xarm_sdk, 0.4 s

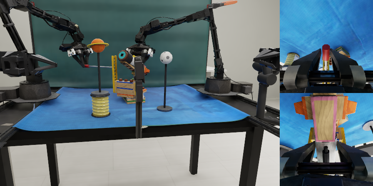R 82 -29 185, -33 26 -91, -58 -81 -1, 43. L 146 253 182, -12 -24 -96, 82 -57 4, 15. Camera -979 107 274, 96 -14 -22, -15 -99 0
right.set_servo_cartesian([81.9, -28.5, 184.8, -179.1, 24.8, -35.3])
right.set_gripper_position(649)
left.set_servo_cartesian([146.1, 252.9, 182.1, 177.9, 15.4, 54.8])
left.set_gripper_position(220)

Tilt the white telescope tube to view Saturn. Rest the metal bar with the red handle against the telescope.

right.set_servo_cartesian([81.7, -28.6, 185.0, -179.1, 24.8, -35.3])
right.set_gripper_position(485)
left.set_servo_cartesian([138.9, 243.2, 179.7, 178.2, 15.0, 54.6])
left.set_gripper_position(0)
